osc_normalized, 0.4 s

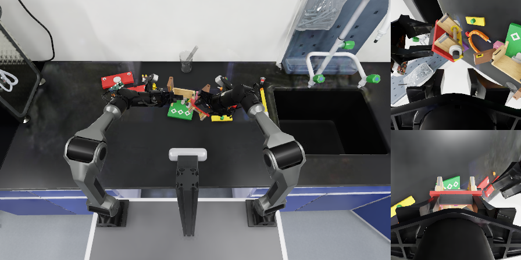R 375 -71 232, 31 55 -78, 19 76 62, 58. L 405 45 248, 35 -81 -46, 33 57 -75, 38. Camera -199 -12 1038, 50 -2 -87, -1 -100 2

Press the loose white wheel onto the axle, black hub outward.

[0.034, -0.059, -0.002, -0.187, -0.231, 0.321, 0.61, -0.011, 0.147, -0.074, 0.155, -0.006, 0.064, 0.11]
